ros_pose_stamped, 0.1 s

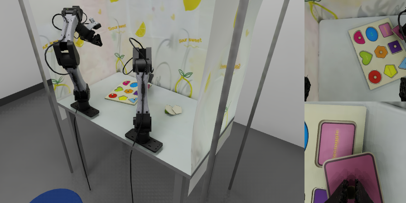R 408 78 64, 39 26 -89, 33 -93 -12, 10. L 217 307 357, 65 -7 -76, -10 -99 0, 94. Camera -633 -763 787, 67 51 -54, 60 -80 0
right_pose: {position: {x: 0.4083, y: 0.0775, z: 0.0637}, orientation: {x: -0.959, y: -0.152, z: -0.217, w: 0.099}}
right_gripper: {position: 0.0099}
left_pose: {position: {x: 0.2172, y: 0.3068, z: 0.3568}, orientation: {x: 0.937, y: -0.049, z: 0.347, w: 0.019}}
left_gripper: {position: 0.0935}

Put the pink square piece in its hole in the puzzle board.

right_pose: {position: {x: 0.4232, y: 0.0995, z: 0.0680}, orientation: {x: -0.972, y: -0.062, z: -0.219, w: 0.064}}
right_gripper: {position: 0.0000}
left_pose: {position: {x: 0.2174, y: 0.3069, z: 0.3570}, orientation: {x: 0.936, y: -0.049, z: 0.347, w: 0.018}}
left_gripper: {position: 0.0940}
